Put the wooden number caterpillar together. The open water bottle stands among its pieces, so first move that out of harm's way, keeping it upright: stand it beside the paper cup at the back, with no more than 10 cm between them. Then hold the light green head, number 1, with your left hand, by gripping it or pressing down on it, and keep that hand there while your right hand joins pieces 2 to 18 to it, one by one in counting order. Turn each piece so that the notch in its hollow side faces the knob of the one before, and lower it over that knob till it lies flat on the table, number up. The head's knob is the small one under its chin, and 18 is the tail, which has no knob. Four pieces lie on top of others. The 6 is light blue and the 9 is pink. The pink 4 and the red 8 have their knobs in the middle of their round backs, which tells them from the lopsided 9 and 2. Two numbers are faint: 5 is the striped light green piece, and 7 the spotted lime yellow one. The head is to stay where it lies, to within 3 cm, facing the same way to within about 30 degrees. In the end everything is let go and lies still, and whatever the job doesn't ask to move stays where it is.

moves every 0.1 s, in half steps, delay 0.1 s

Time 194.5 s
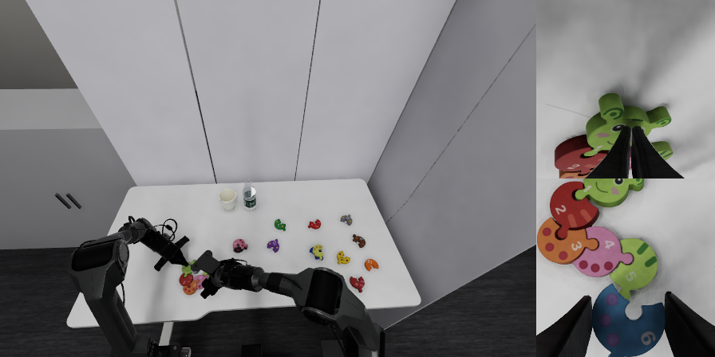C546 R453705327458587527558502582048 L426716344552584484565474571000

R484510488498494503490 L498508496
R487512495 L498508496
R489516498 L498508496
R493520500 L499508497
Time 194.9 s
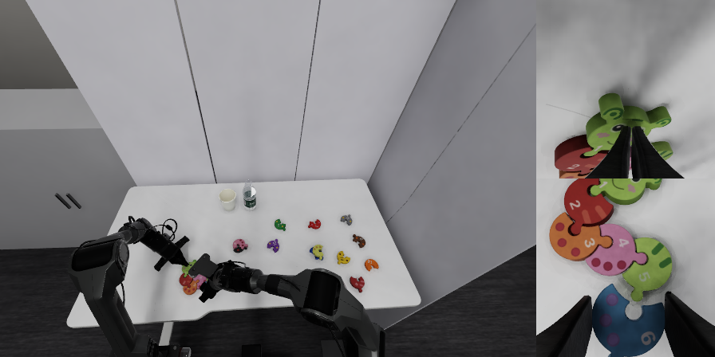C546 R452706325457586526555502584048 L426716344552584484565474571000

R496518500 L498508496
R500518500 L498508496
R500518500 L499508497
R501518503 L499508497
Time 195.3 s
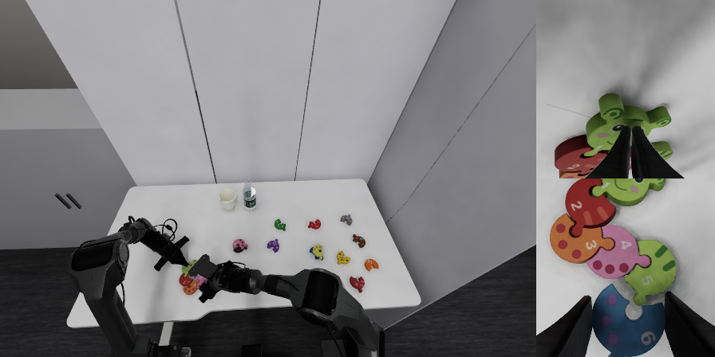C546 R451707325456586526554503584048 L426716344552584484565474571000

R501520503 L498508496
R502516504 L498508496
R502514504 L498508496
R502512504 L499508497
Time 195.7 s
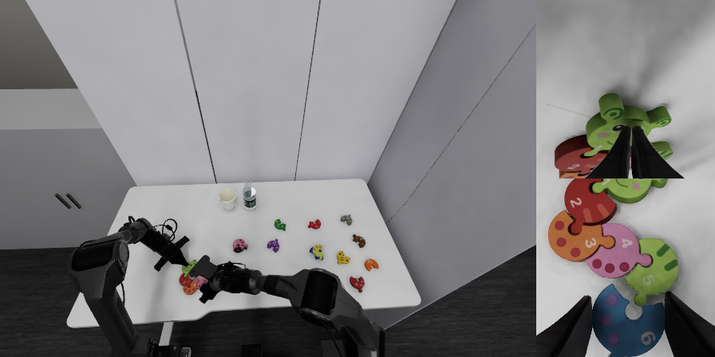C546 R451709325456586525553502585048 L426716344552584484565474571000

R501510503 L499508497
R501510503 L498508496
R501508503 L498508496
R501506503 L499508497
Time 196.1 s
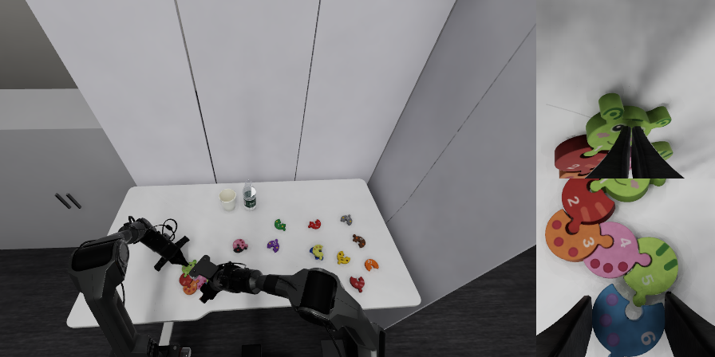C546 R451710325456586525554503584048 L426716344552584484565474571000

L499508497
L498508496
L498508496
L498508496
L499508497
R498502503501498498490 L499508497
R499504506501496498490 L498508496
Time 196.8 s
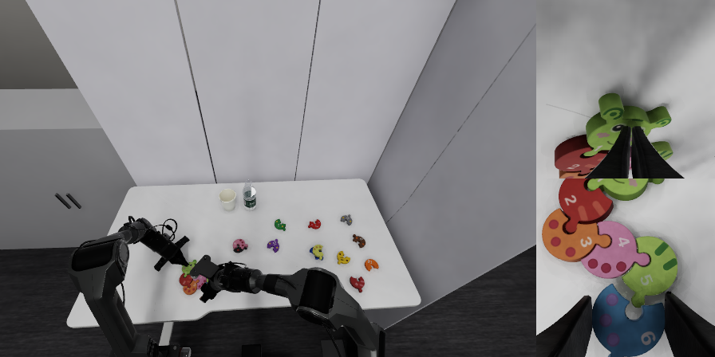C546 R451710326456586525554504584048 L426716344552584484565474571000

R499504506 L498508496
R496504507502496501490 L499508497
R494502506 L498508496
R493500503 L498508496
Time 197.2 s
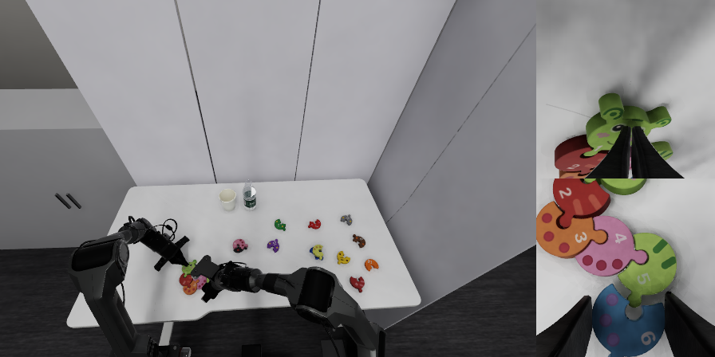C546 R452712326456587524552503585048 L426716344552584484565474571000

R495498501 L498508496
R497498501 L499508497
L499508497
R497496501 L498508496
L498508496
L498508496
L499508497
R497498501 L498508496
R499500502 L498508496
R499504502 L499508497
R499508502 L499508497
R499510502 L498508496
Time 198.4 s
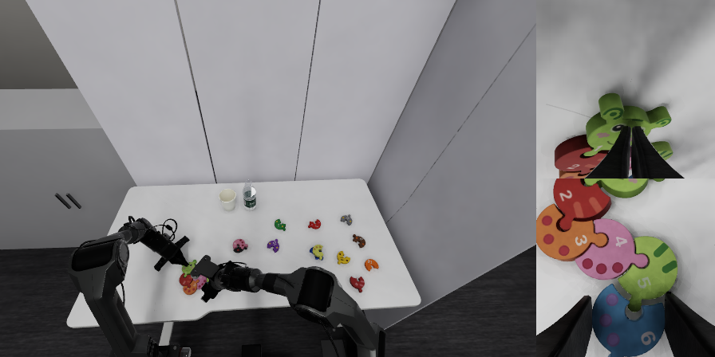C546 R451712327455586524552503586048 L426716344552584484565474571000

R499510502 L498508496
R500508500 L499508497
R502508501 L499508497
R502508501 L498508496
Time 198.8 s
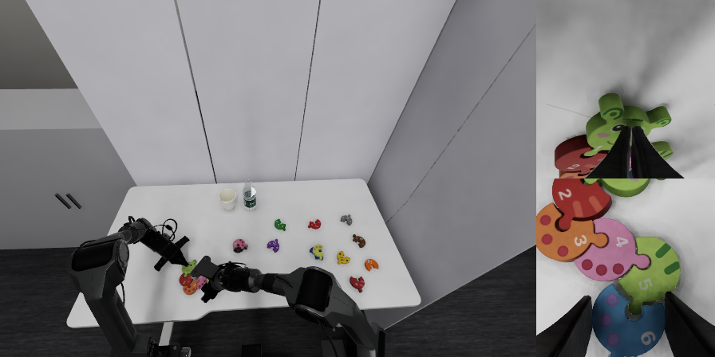C546 R451713327455586524552503586048 L426716344552584484565474571000

R502508501 L498508496
R502512501 L499508497
R504514500 L498508496
R504514500 L498508496
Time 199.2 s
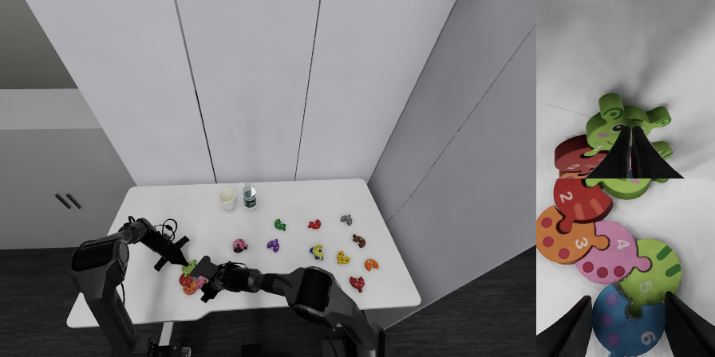C546 R450713327454586524551503586048 L426716344552584484565474571000

R504514500 L499508497
R505514499 L499508497
R505514499 L498508496
R507514500 L498508496
R505512499 L499508497
R505512499 L499508497
R505512499 L498508496
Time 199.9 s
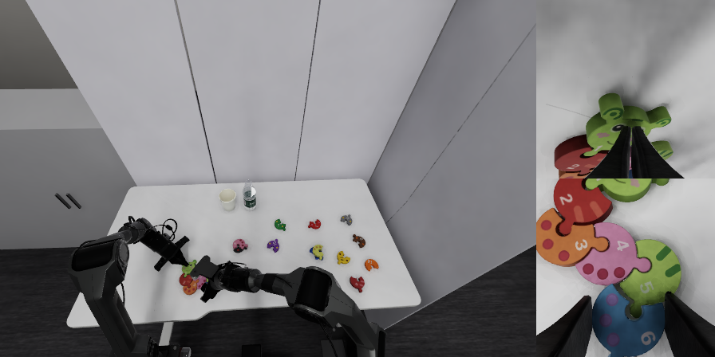C546 R450713327454585525551503586048 L426716344552584484565474571000

R500500500500500500490 L498508496
L498508496
L498508496
L499508497
R504502500 L498508496
R506502501 L498508496
R509502501 L498508496
R511502502 L498508496
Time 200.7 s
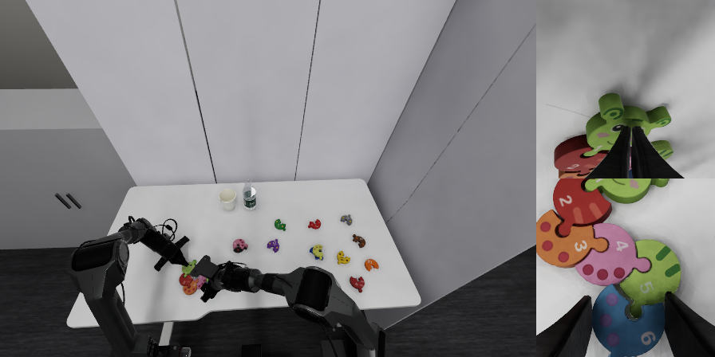C546 R450713327453585525551503586048 L426716344552584484565474571000

R511504502 L498508496
R511506502 L499508497
R511506502 L498508496
R511508502 L498508496
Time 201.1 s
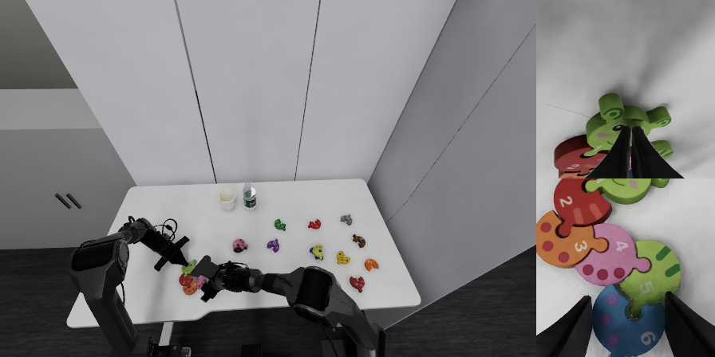C546 R450713327452584525551504586048 L426716344552584484565474571000

R509510501 L498508496
R509512501 L498508496
R509512501 L499508497
R509512501 L498508496
R510512499 L498508496
R510512499 L498508496
R510512499 L499508497
R510512499 L499508497
R510512499 L498508496
R510512499 L498508496
R510504499 L499508497
R508496498 L499508497
R505472487497502493490 L498508496
R500448477495502492490 L498508496
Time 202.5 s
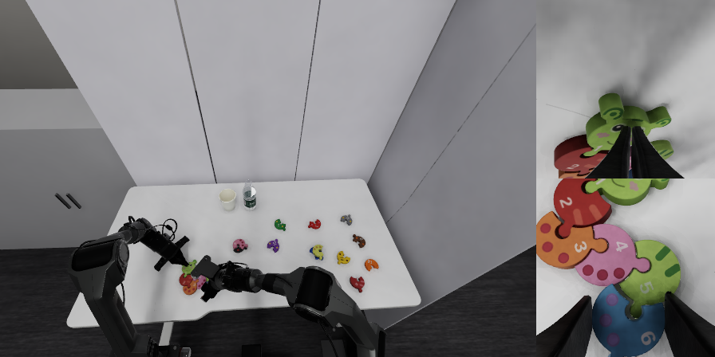C546 R450713327452584525551504586048 L426716344552584484565474571000

R499452478497500493490 L498508496
R493458484 L498508496
R485464494500498507490 L498508496
R484468500502500508490 L499508497
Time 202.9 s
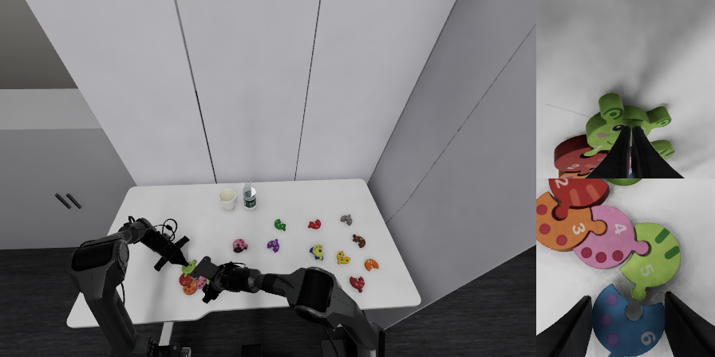C546 R453713326459588524552502585048 L426716344552584484565474571000

R485470502502500508490 L498508496
R485472502502500508490 L498508496
R486472503502498508490 L499508497
R486474503502498508490 L499508497
R486474503502498508490 L498508496
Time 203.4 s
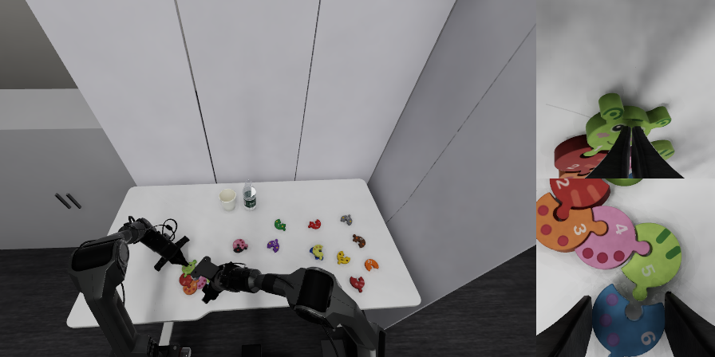C546 R452713326459588523552502585048 L426716344552584484565474571000

R486474503502498508490 L498508496
R489474503502500508490 L498508496
R489476503501500505490 L499508497
R491476504501500505490 L498508496
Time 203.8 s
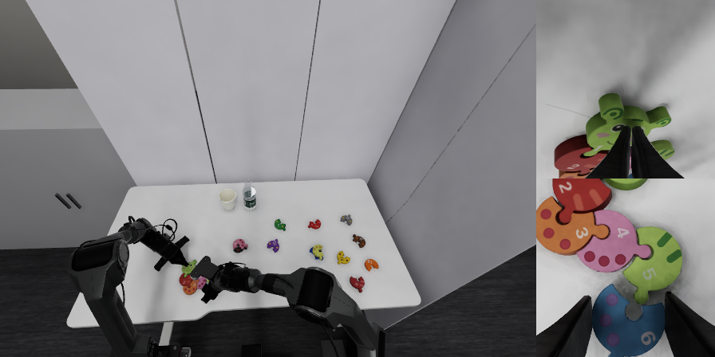C546 R452713326458587523552502585048 L426716344552584484565474571000

R492476502 L498508496
R492478502 L499508497
R492480502 L498508496
R495486501 L498508496
